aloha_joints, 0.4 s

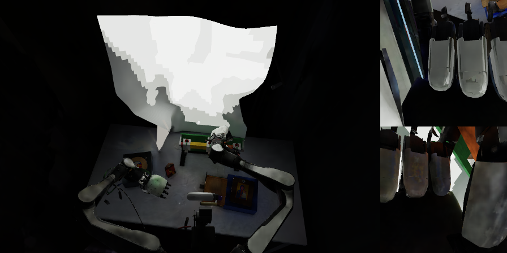R joints -1 -80 63 -65 -70 -10, 504 -151 203, 1 14 -99, -99 13 0, 18, tips 44 94 68, 47 50 74, 26 76 7, 41 75 -7, 54 72 -21. L joints 36 -49 73 103 -79 17, 299 210 98, -48 20 -85, -32 -95 -5, 32, tips 46 -99 67, 45 -41 71, 25 -71 7, 30 -78 -17, 50 -69 -22. Camera -93 22 1288, 56 0 -83, -2 -100 -2
[0.629, -0.853, 1.271, 1.792, -1.378, 0.293, 0.34, 0.046, -0.099, 0.067, 0.045, -0.041, 0.071, 0.025, -0.071, 0.007, 0.030, -0.078, -0.017, 0.050, -0.069, -0.022, -0.019, -1.392, 1.108, -1.126, -1.216, -0.172, 0.19, 0.044, 0.094, 0.068, 0.047, 0.050, 0.074, 0.026, 0.076, 0.007, 0.041, 0.075, -0.007, 0.054, 0.072, -0.021]

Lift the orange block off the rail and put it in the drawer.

[0.629, -0.853, 1.271, 1.792, -1.378, 0.293, 0.39, 0.046, -0.098, 0.067, 0.045, -0.042, 0.071, 0.025, -0.071, 0.007, 0.030, -0.078, -0.018, 0.050, -0.069, -0.022, 0.043, -1.389, 1.107, -1.090, -1.240, -0.229, 0.00, 0.044, 0.095, 0.068, 0.047, 0.049, 0.074, 0.026, 0.076, 0.007, 0.041, 0.075, -0.008, 0.054, 0.072, -0.021]
